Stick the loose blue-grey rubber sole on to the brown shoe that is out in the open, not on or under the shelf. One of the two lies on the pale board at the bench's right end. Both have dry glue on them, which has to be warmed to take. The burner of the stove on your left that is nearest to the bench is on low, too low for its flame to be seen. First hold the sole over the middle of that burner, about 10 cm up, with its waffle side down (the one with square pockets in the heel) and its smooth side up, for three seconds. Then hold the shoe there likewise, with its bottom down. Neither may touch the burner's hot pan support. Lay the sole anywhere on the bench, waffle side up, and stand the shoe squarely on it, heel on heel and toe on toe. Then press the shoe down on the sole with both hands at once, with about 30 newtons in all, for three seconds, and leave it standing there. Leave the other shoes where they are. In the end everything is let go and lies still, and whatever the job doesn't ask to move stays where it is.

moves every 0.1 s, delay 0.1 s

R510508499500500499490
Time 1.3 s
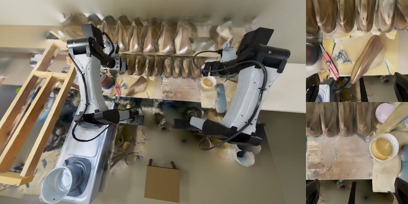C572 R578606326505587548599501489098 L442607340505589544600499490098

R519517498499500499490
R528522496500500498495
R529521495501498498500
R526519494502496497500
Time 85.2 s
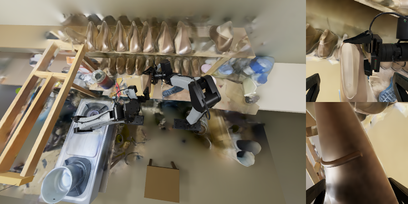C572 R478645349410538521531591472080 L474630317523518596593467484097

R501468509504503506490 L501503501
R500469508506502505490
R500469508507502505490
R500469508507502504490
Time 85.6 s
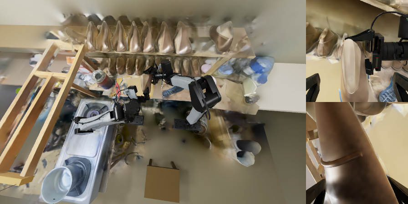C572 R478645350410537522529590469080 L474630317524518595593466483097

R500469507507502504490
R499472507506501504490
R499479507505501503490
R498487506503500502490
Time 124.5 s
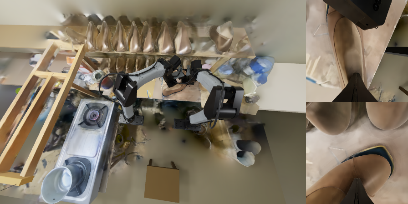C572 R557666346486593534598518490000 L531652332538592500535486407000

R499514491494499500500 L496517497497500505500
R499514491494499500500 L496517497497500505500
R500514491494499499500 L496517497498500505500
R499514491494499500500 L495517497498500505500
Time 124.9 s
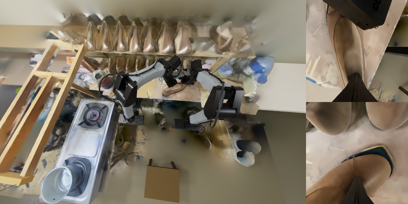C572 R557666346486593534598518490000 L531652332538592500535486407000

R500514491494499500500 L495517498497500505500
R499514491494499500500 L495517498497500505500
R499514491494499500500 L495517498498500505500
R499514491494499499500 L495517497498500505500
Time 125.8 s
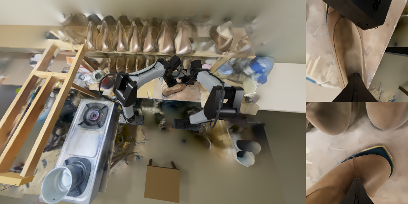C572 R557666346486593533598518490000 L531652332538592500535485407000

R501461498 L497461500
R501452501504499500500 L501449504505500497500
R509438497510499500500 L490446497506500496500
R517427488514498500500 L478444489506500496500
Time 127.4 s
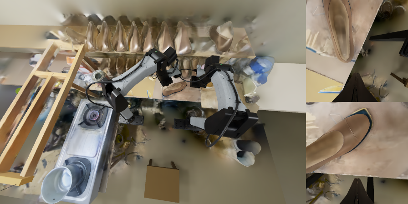C572 R564644326485596523597518487000 L518633322533594495535483408000

R503472511511498498500 L499475504506499494500
R503473511511498498500 L499476504506499495500
R503473512511499498500 L499477503506500495500
R503473512511499498500 L499477504506500495500
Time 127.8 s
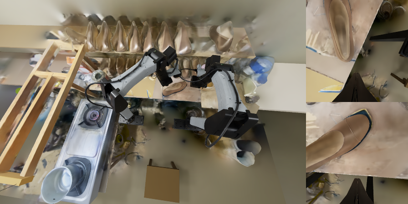C572 R564643326485596524598518488000 L518632322534594496535484408000

R502477509509499499500 L499480503505500496500
R501486506505499499500 L499487502503500497500
R500495503 L499496501
hold
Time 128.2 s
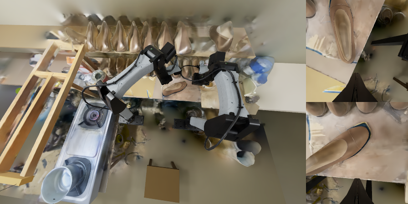C572 R565637329486594532598518491000 L518626323538592501535487407000

hold
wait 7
R501501500500500500540 L501501500500500501540
R501501500500500500540 L501501500500500501540
R500501500500500500540 L501501500500500500540
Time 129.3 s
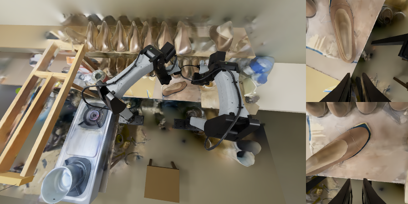C572 R565637329486594532598518491039 L518626323538593500534486407039

R500501500500500500540 L501501500500500500540
R500501500500500500536 L501501500500500500537
R500501500500500500516 L501501500500500500517
hold
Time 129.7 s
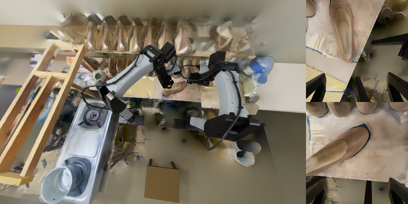C572 R565637329486594532598518491084 L518626323538593500534486407084

hold
hold
hold
hold
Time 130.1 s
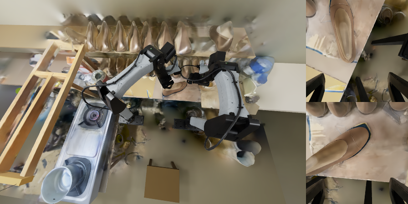C572 R565637329486594532598518491084 L518626323538593500534486407084

hold
hold
hold
hold
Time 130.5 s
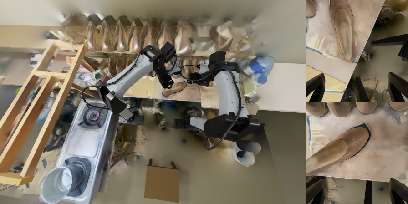C572 R565637329486594532598518491084 L518626323538593501534487407084

hold
hold
hold
hold
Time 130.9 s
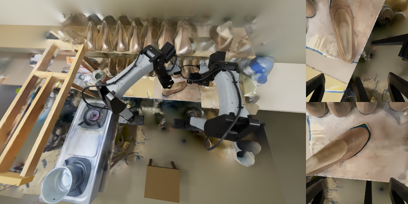C572 R565637329486594532598518491084 L518626323538593501534487407084

done
